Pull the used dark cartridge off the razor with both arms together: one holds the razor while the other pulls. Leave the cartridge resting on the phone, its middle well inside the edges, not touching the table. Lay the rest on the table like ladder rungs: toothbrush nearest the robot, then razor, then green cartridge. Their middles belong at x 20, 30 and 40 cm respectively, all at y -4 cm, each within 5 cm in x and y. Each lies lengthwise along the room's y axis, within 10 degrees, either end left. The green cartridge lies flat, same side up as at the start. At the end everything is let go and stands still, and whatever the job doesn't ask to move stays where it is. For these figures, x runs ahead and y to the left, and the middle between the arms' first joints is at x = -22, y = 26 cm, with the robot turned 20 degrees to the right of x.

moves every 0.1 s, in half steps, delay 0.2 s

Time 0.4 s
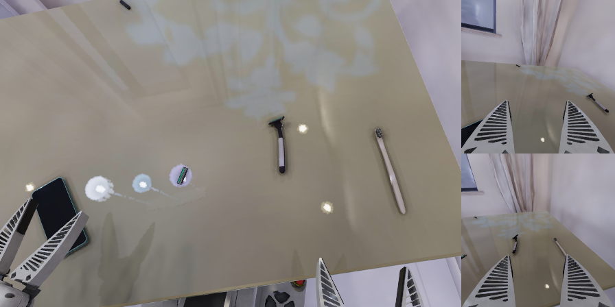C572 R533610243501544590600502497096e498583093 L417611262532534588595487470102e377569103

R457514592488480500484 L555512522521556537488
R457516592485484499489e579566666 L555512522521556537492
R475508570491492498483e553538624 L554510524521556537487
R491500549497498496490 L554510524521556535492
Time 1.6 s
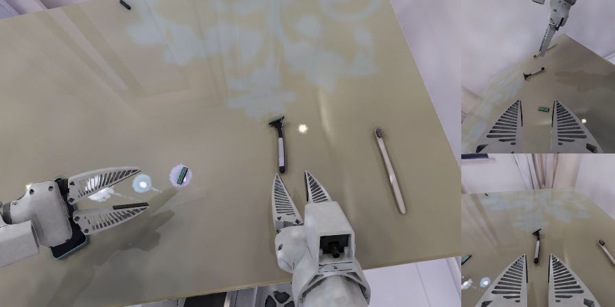C572 R513627279495566575600502505043e529605148 L448622270582548530498556417062e338573168

R498520533500508500500 L508494519512518508500
R503502514 L499492515507506503500
R503496506e509498504 L499498504
R503496504
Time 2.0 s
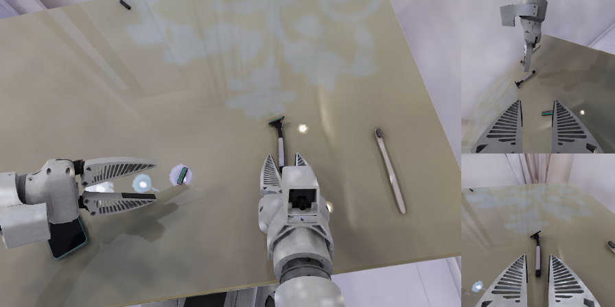C572 R512632286500567575600500500043e526606156 L451622273583551522482562423062e338571182

hold
hold
hold
hold
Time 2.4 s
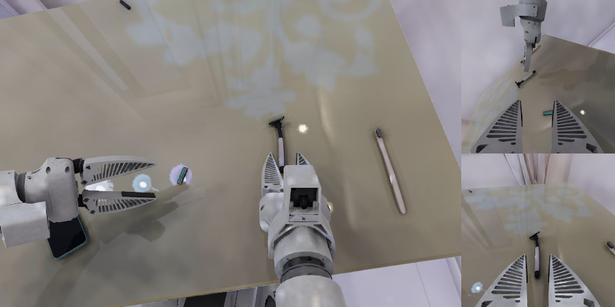C572 R512632287500566575600500499043e527606156 L451622273583551522482562424062e338571182

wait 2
R498524511
R498546523
R504546522
R507534517
R504520511e520494500
R503514507e519494502
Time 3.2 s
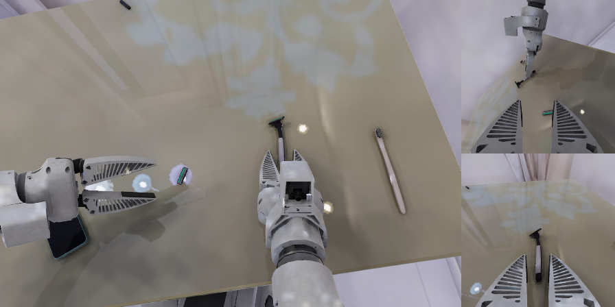C572 R512639290500566575600501499043e529605155 L450622273583551522482562424062e338571182

R505506505
R503506504
R500504502
hold
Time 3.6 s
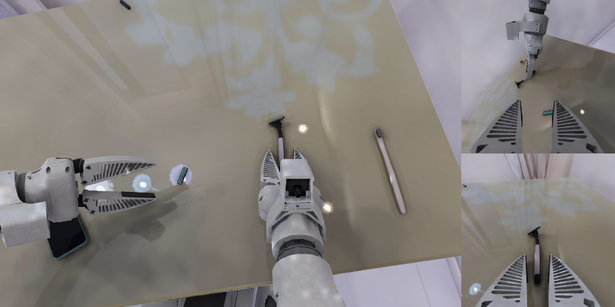C572 R512641291500566575600500499043e532604155 L450622273583551522482562424062e338571182

hold
hold
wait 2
R500500500500500500460
R500500500500500500460
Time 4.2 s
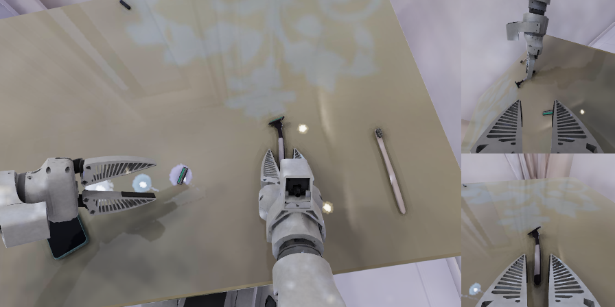C572 R512642292500566575600500499043e532604155 L450622273583551522482562424062e338571182

R500500500500500500476
R500500500500500500488
R500500500500500500488
R500500500500500500488
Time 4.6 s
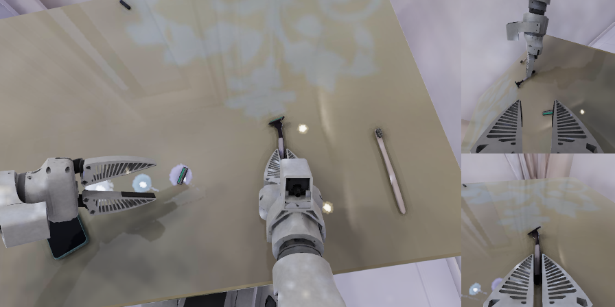C572 R512642292500566575600500499013e533604155 L450622273583551522482562424062e338571182

R491478498500490500490
R483456495502480500490
R474454491504466499490
R462468485504454501490
R466478482504448499490e623432494
R473482485506450497490e612426500
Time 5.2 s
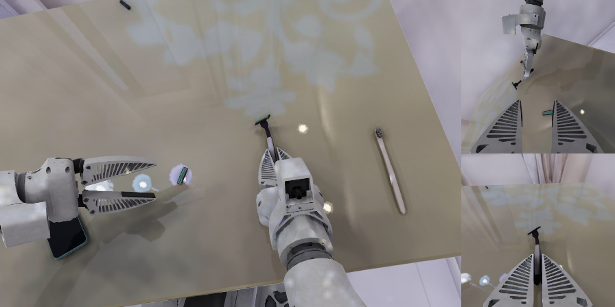C572 R505636290485565574598502518013e541600155 L450622273583551522482562424062e338571182

R475486485504450497490
R471486485502450498490
R471484485502448498490
R467480488502448500490
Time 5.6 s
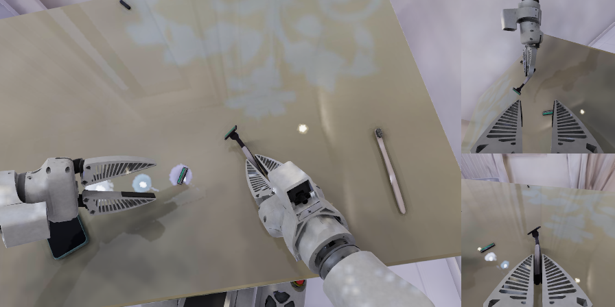C572 R495634285454564562582503557013e561587157 L450622273583551522482562424062e338571182

R466478490502448500490
R462476491502446500490
R462472493502448502490
R458470496501450504490
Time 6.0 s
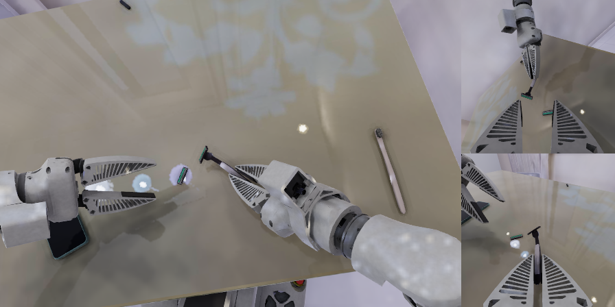C572 R486634278434565538553504584013e566579166 L450622273583551522481562424062e338571182

R463474497499456504490
R465474501501464504490
R479480506502480502490
R489486508502494502490
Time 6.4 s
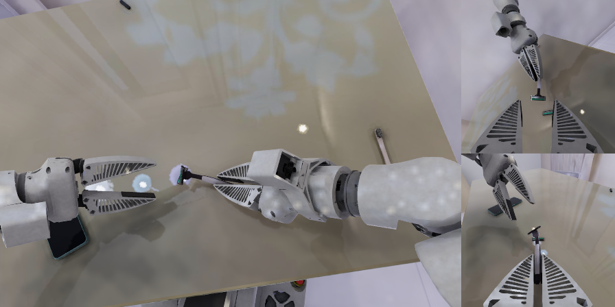C572 R479632275425564516527507596013e563578178 L450622273583551522481562424062e338571182

R497492505
R498496502
hold
hold
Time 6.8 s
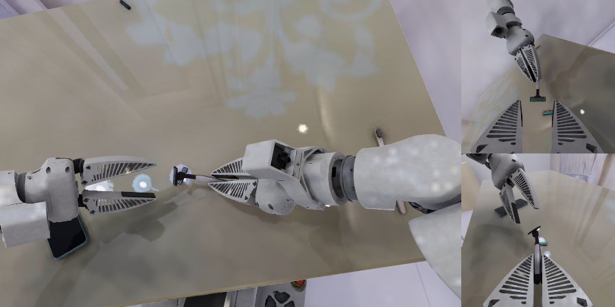C572 R477630276424563513521506597013e561577182 L450622273583551522481562424062e338571183

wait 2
L522514506498498500500
L545530512496498503500
L544522518
L534506520
L521502514
L513502512
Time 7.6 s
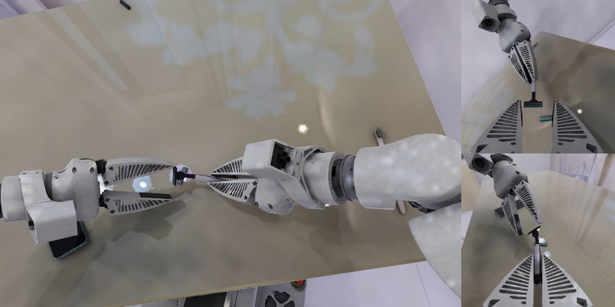C572 R477630276424563513521506597013e561577182 L458628274582553521480560423062e341574186

L506500509
L503500507
L503500506500498498460
L501500504500498498460
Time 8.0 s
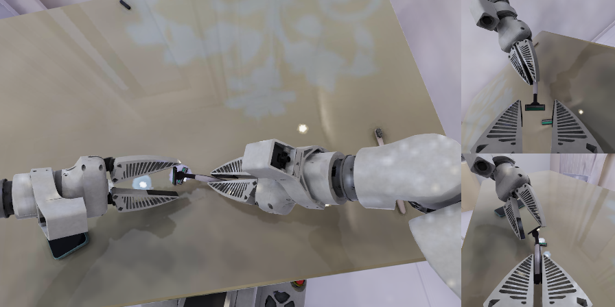C572 R477630276424563513521506597013e561577182 L460628275582553521480561423062e342575188

L501498504500498500460
L500500502500500500464
L500500502500500500464
L500500500500500500464
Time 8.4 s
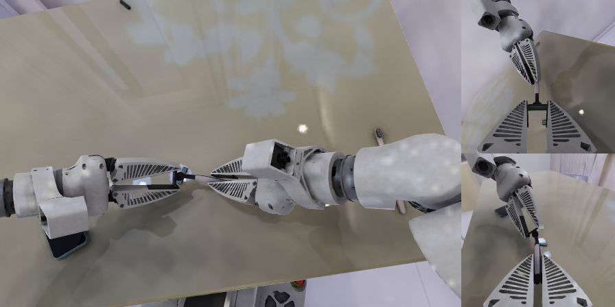C572 R477630276424563513521506597013e561577182 L460628276582553521481561423037e342575188

L491490496
L482482491
L473478487
R502502500 L472476483
L485486485
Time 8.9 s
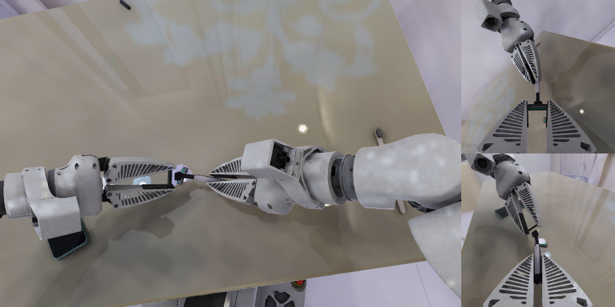C572 R477629276423563513521506598013e561577182 L457626276582553522481561423037e341574186

L498496490
L503498493
L503498495
L503498495
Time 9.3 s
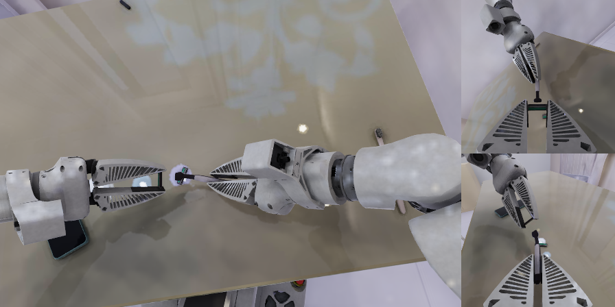C572 R477629276423563513521506598013e561577182 L454624274582553522481561423037e339572184

L503496495
L502498498
L502498498
hold
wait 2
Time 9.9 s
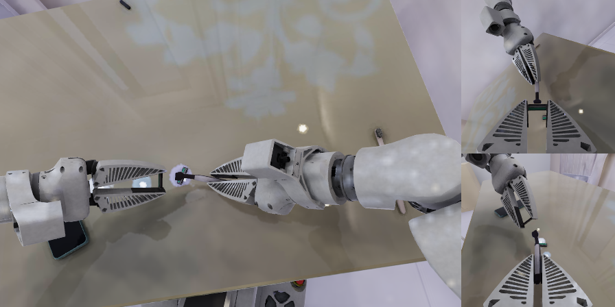C572 R477629276423563513521506598013e561577183 L455623274582553522481561423037e339572183

R516500507498492498490 L470500494489490498490
R530498517498484498490 L440502487481480496490
R540492529502476500490 L409514475469468498490
R545488534504474499490 L395520463461464499490
R543488534507478497490e489444567 L390524456458462504490
R542484539511482496490 L388526457457460508490
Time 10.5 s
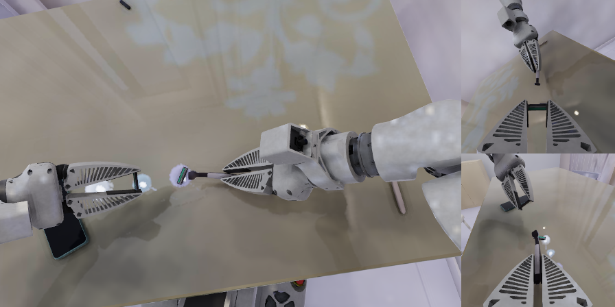C572 R484631279424564503510508599013e558574191 L441621272579554528496550413037e335569173

R552476547517484495490 L390526458460460512490
R554476548519484494490 L393526462460460514490e481446453
R566482554529486490490 L395526463462460516490e480442469
R578480566538488486490 L395532465463460521490
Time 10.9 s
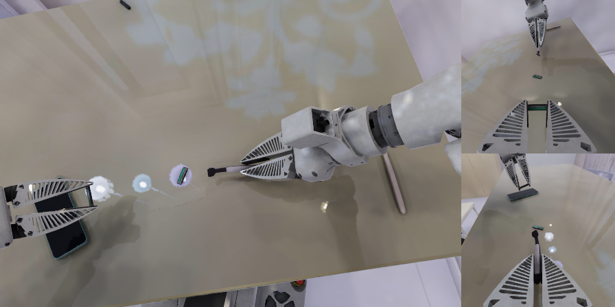C572 R493632283426567496497503600013e556564201 L418624266567567532520525405037e332562159

R566506548536492485490 L404536470468460523490
R554518536532498486490 L411536475472464524490
R534524520520500490490 L435542482481474520490
R522528506511500494490 L455546490489482514490
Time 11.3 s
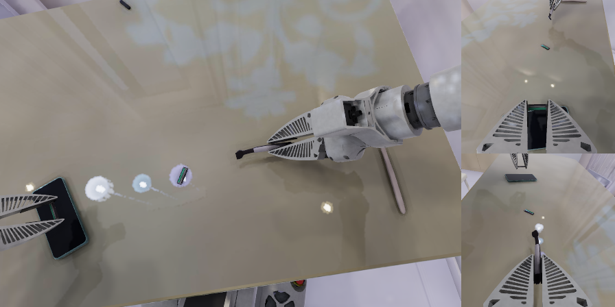C572 R507632294432573508490480597013e556559204 L399629260548582530544507410037e329553156

R506528497e506496497 L477540496495490507490
R500526492e500496502 L486528503501496504490
R499500506 L491514506e498494500
R497496505 L493506505e498492502
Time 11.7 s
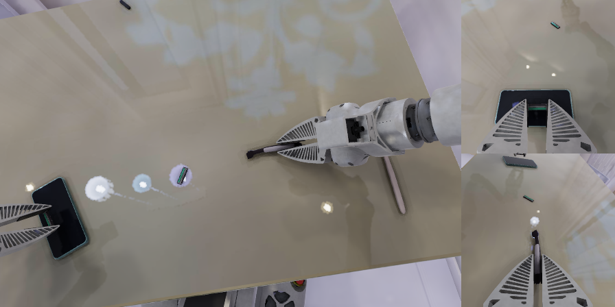C572 R511638295436575513489474596012e560559201 L392637258539588528552504415037e328552158

L494502503
L496500503
L497500505
L495500505
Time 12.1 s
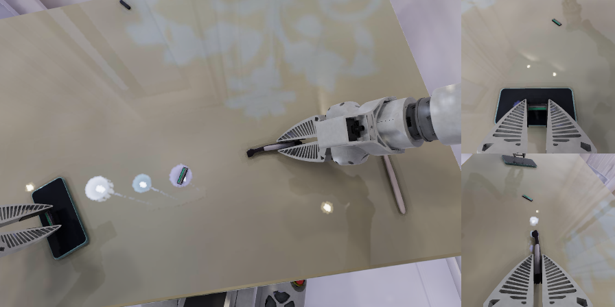C572 R511638296436575514489473596012e559559202 L391639258538588528553505415037e328551158

L496500503
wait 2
R500500500500500500514 L498502500500498500514
R500504500500500500507 L500504500
R500504500500500500513 L500504500498500500520
R500504500500500500507 L502504498498500500512
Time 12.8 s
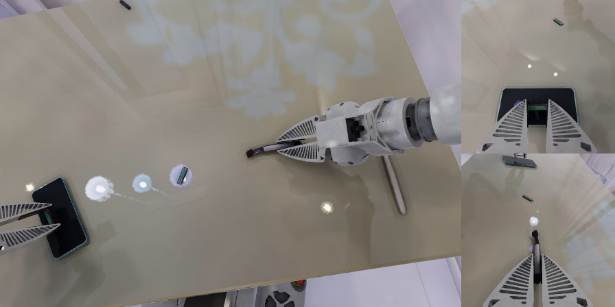C572 R511638296436575514489473596019e560558202 L391639259538588529553505416046e328551158

R497472494498502502509 L495462493500500500512
R496438491496504503506 L489420486500500500508
R462440483489512506512 L486412480498500500512
R424458474483520509510 L485420476496500499509
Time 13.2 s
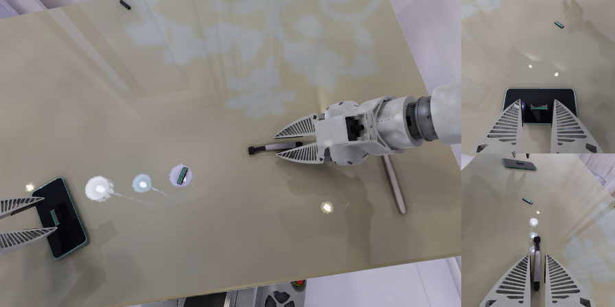C572 R509632295434574514490474596029e562556200 L389630259537588530553506416062e328549157

R397484465480526510514e538474464 L493456483498500498505
R391496462479528508510 L500492490e495468495
R387506463480528504514 L502504491e495468497
R382516462482528503510 L498508492
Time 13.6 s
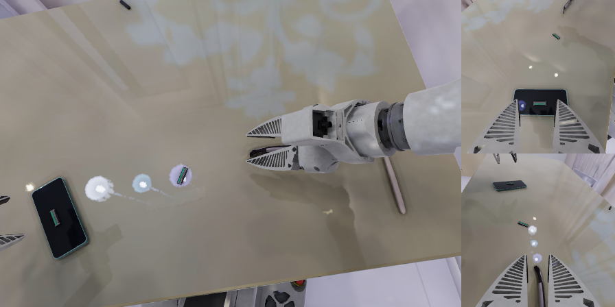C572 R489627290431571516508486599045e569552195 L388619256538587530554505416071e327545155

R386530461484528501511e488526502 L501504496
R388540461484526499507e476540511
R409558463485518499500
R430564473489510498500 Le496480503
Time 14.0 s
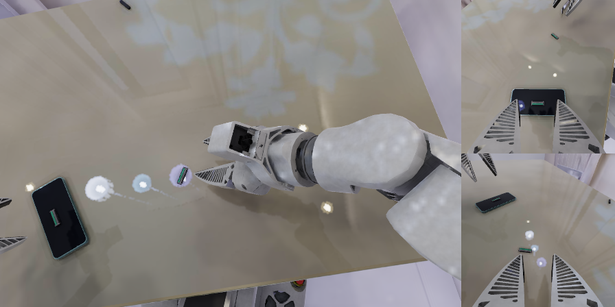C572 R467630285434571523529496596058e568553195 L387620256538588529554505416071e326541154

R463538487496506499500 Le496480503
R486514491 L500504498
R499504496
R502504498
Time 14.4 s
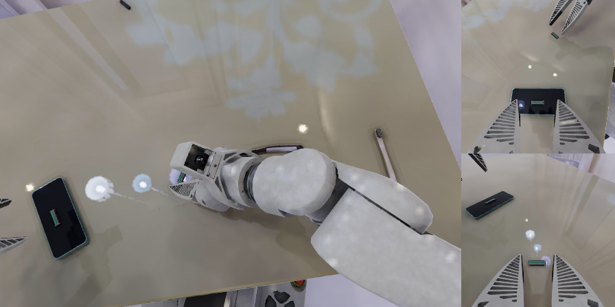C572 R458637282436573523534499594059e564558197 L387621256538588529554505416071e326540154

hold
hold
hold
hold
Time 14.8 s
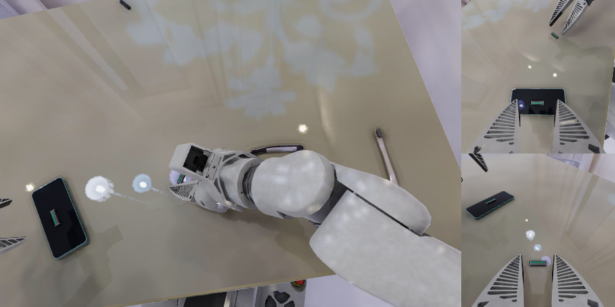C572 R458638282436573523534500594059e564559197 L387621256538588529554505416071e326540155

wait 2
R496512503
R493526503
R490524502500500500496
R489520498
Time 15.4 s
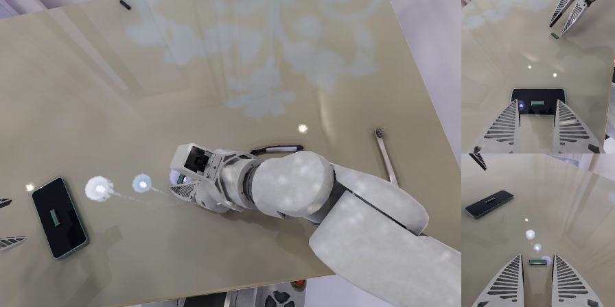C572 R458640282436573524534500594059e563559197 L387620256538588529554505416071e326539155

R494514499
R496510499
R498506498
R498504498
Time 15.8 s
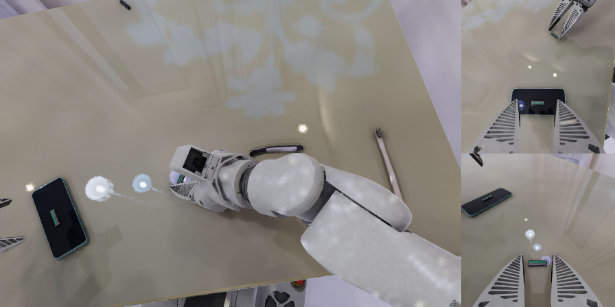C572 R456642282436573524535500594055e562561197 L387620256538588529554505416071e326539155

R498504498
R498504498
hold
hold
hold
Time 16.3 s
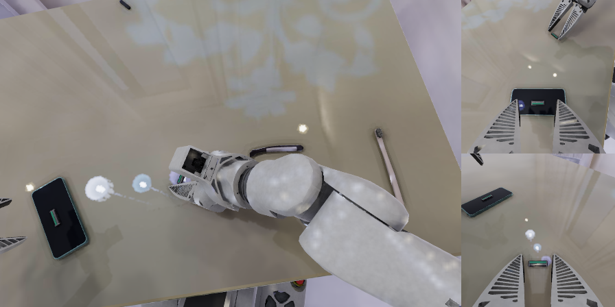C572 R456643282436573523534500594055e562561198 L387620256538588529554505416071e326539155

R500502500
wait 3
R500502500500500500460
R500502500500500500460
R502502500500500500463
R502502500500500500466
R502502500500500500466
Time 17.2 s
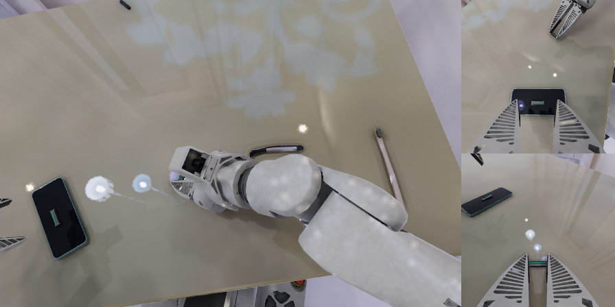C572 R456643282436573523534500594035e562561198 L387620256538588529554505416071e326539155

R502502500500500500466
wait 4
R512474508500506500490
R522446516500512502490
R550438547500530502490
R577446572500546502490
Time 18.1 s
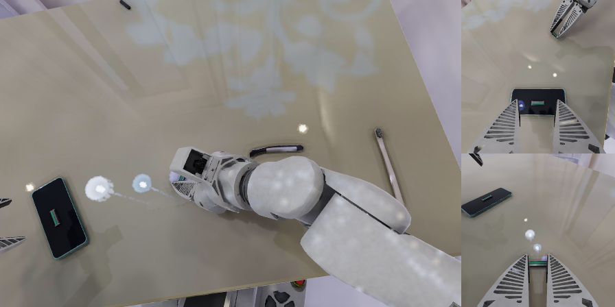C572 R458639283436573525538501593035e564560196 L387620256538588529554505416071e326539155

R593466578500554502490
R592482574500554502490e509520474
R591496568498554500490e497528482
R587510560494554501490
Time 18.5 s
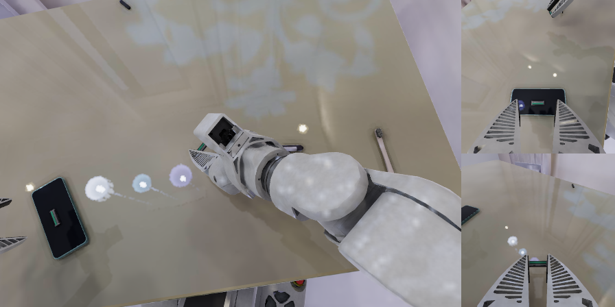C572 R474629300448571548568500573035e567559193 L387620256538588529554505416071e326539155

R586512563494554501490
R585508569496552499490
R578516564498550498490
R570518564500548500490e459540518
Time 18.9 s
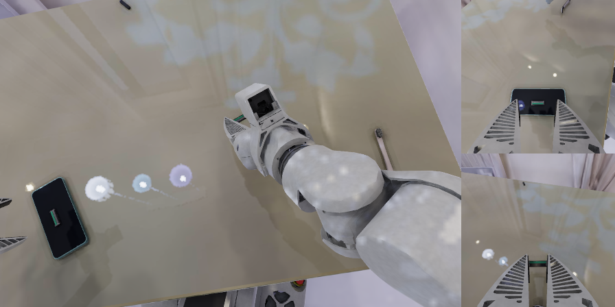C572 R491631311467572561589502546035e565564192 L387620256538588529554505416071e326539155

R546532546498534500490e460540512
R525552524496522501490
R508540511498510502490
R499524504
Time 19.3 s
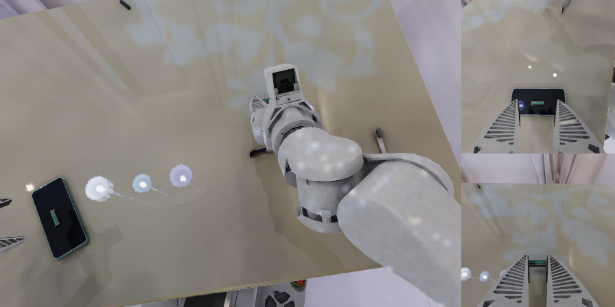C572 R505637322487573567598500519035e559569195 L387620256538588529554505416071e326539155

R496512501
R496504501
R496498501
R496498501
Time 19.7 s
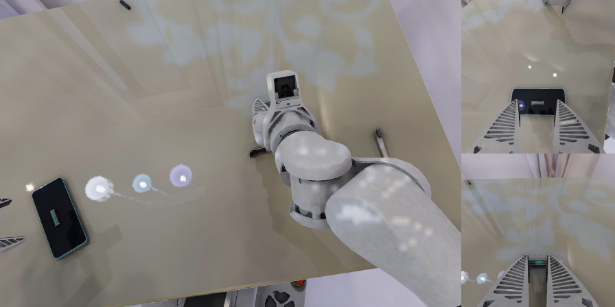C572 R506641323489573567599501515035e556572195 L387620256538588529554505416071e326539155

R496498501
R496498501
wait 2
R498500500500500500514
R498502500500500500506
R500504500500500500523
R502504500500500500518
R510472488498500498509
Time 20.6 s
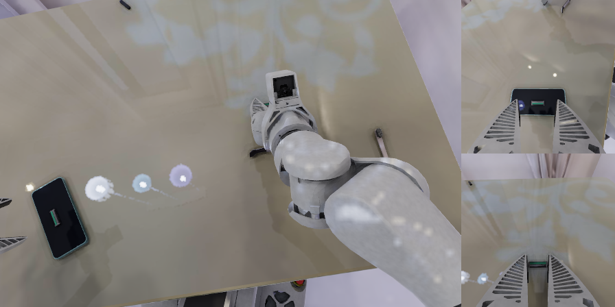C572 R505641323488573567599502516043e557572195 L387620256538588529554505416071e326539155

R518438478
R559426460491498498500
R592436441485496495500
R620450434482496493492
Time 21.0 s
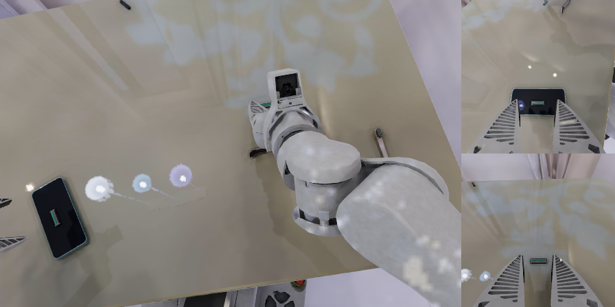C572 R507636318487575565599502516055e560569194 L387620256538588529554505416071e326539155

R621460431482496493492
R627470430480498494492e540458466
R625474431480500494500e533462469
R622492423478502494494
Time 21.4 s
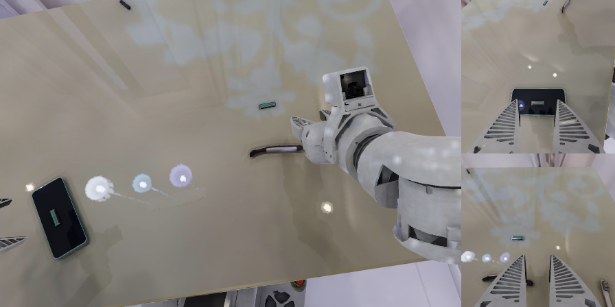C572 R527628305488583554598502520047e570559188 L387620256538588529554505416071e326539155

R622494423478504494500
R621496431480506494500
R618502436482506493500
R589522456487504496500
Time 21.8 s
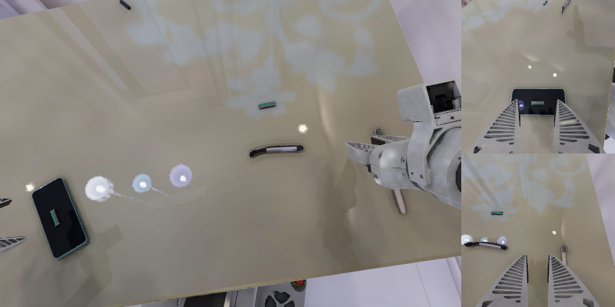C572 R550627289491591541598501519040e576552182 L387620256538588529554505416071e326539155

R562540474491504498500
R528528488496504499500e503492495
R509510494e504490497
R506484511
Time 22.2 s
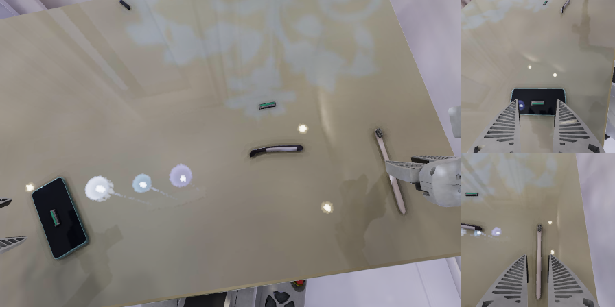C572 R565632281494594533599500516040e578550179 L387620256538588529554505416071e326539155

R504488509
R503492506
R503492506
R503494504
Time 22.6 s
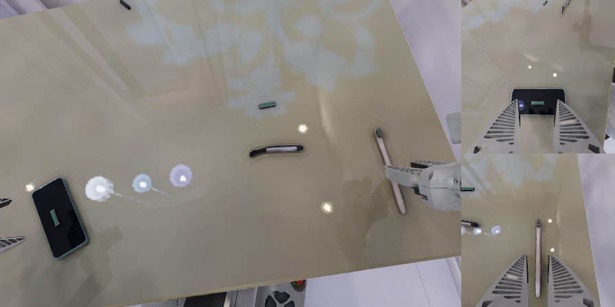C572 R566633281495594533599500516040e578549179 L387620256538588529554505416071e326539155

R501496504
hold
hold
hold
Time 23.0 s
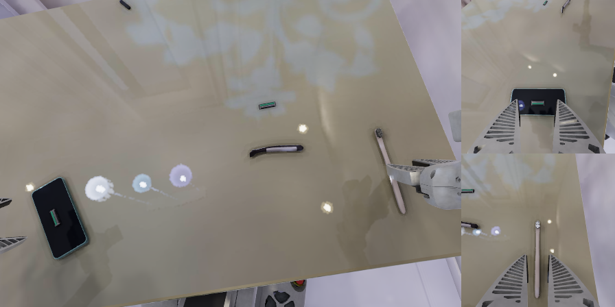C572 R566632281495594533599500515040e578550179 L387620256538588529554505416071e326539155

hold
R497520507
R494542513
R493550507498502500495
R492546500496502501495
R496534499
R497528496e500496500
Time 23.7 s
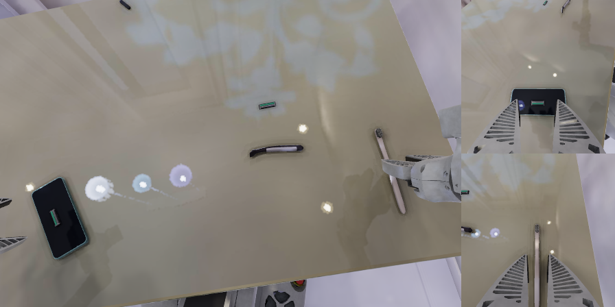C572 R566638285495594534599500514035e577551181 L387620256538588529554505416071e326539155

R499520496e504490497
R501500506
R500500500
R500500500
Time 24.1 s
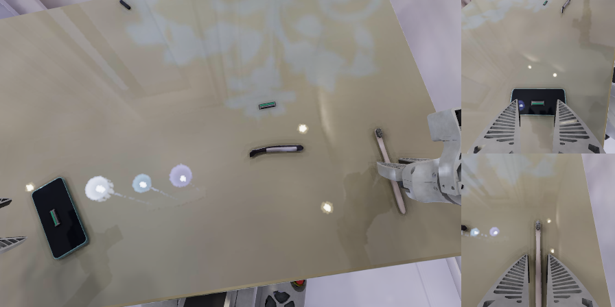C572 R565641284496594533599500514035e576552181 L387620256538588529554505416071e326539155

hold
R499502496
R499502496
R501502496
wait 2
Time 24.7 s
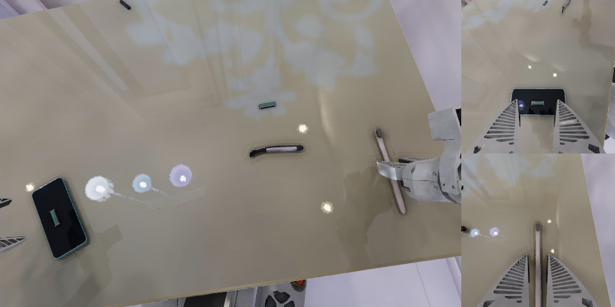C572 R565641285495594533599500514035e576552181 L387620256538588529554505416071e326539155

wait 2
R502504498
R501508496
R499508496
R500510498
R500510498
R498508498
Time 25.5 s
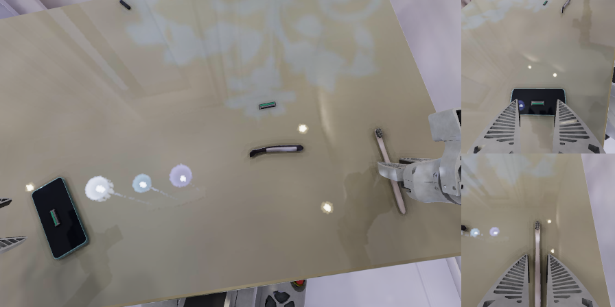C572 R566641284496594533599500514035e577552181 L387620256538588529554505416071e326539155

R498508498e506488497
R498508498e506486497
R500500500
R500500500
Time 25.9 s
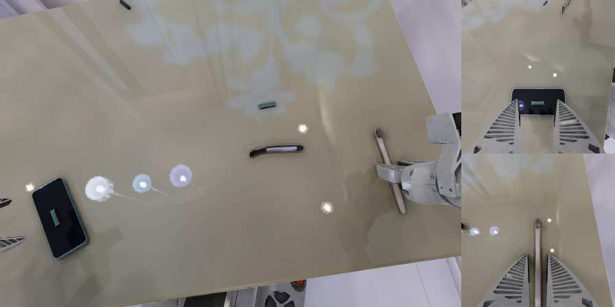C572 R566643284496594533599500514035e577551181 L387620256538588529554505416071e326539155

R500502492
R501498494
hold
hold
